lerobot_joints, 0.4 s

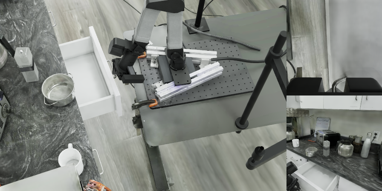R joints -11 95 19 10 -8 -108, 261 -71 72, 42 5 -91, 90 13 42, 6. Camera 321 874 1334, -11 -53 -84, -98 19 0
{"j1.pos": -11.2, "j2.pos": 94.6, "j3.pos": 18.6, "j4.pos": 9.5, "j5.pos": -7.5, "j6.pos": -107.6, "grip.pos": 8}

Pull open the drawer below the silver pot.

{"j1.pos": -12.3, "j2.pos": 90.9, "j3.pos": 16.5, "j4.pos": 5.3, "j5.pos": -6.7, "j6.pos": -106.7, "grip.pos": 0}
